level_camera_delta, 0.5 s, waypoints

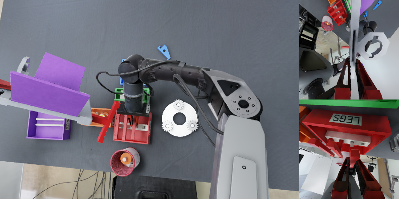R -172 588 -6, -18 73 -66, 98 16 -9, 12. L -295 235 50, 66 72 -19, 47 -21 86, 12. Camera 676, -19 97 13, 98 19 0

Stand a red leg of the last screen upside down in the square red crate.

R504500504500500500488 L500500500500500500488
